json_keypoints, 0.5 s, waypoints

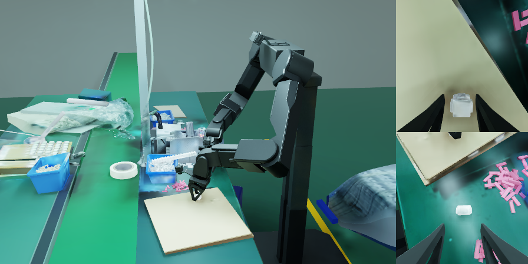R 293 12 54, 25 60 -76, 92 -39 0, 48. L 363 212 33, 19 -9 -98, -39 -92 0, 40. Camera 527 1781 877, -10 -93 -34, -99 11 0
{"right": {"points": [263.1, -59.7, 145.0, 262.0, 25.2, 53.6, 324.6, -1.2, 53.6]}, "left": {"points": [340.2, 222.2, 150.5, 351.6, 184.1, 33.3, 375.2, 239.8, 33.1]}}

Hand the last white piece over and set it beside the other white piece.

{"right": {"points": [263.1, -59.7, 145.0, 261.6, 25.4, 53.7, 324.9, -1.4, 53.6]}, "left": {"points": [340.0, 222.3, 156.4, 357.3, 196.0, 39.3, 370.9, 228.1, 39.3]}}
